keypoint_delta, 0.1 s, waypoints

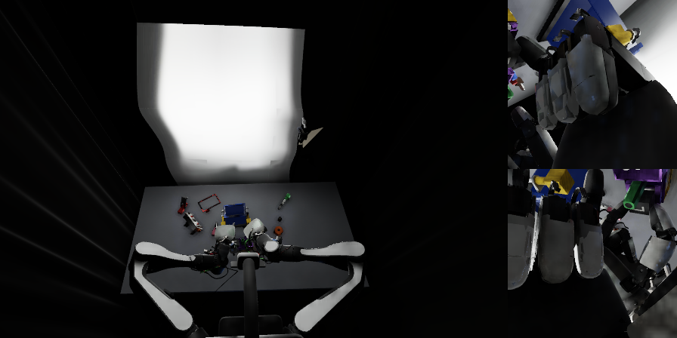R 52 1082 406, -7 99 -12, 45 -8 -89, 89, tips 25 135 75, 30 18 84, 25 75 10, 40 75 -2, 55 74 -17. L -69 1134 417, 70 71 10, -15 1 99, 32, tips 34 -102 70, 35 -43 73, 16 -73 11, 30 -72 -4, 44 -72 -18. Camera 1192, 2 79 62, 100 -3 0

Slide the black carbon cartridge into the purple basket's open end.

R502500501495500504499499494t500499500i500501500 L502501500507500466497500529t500500500
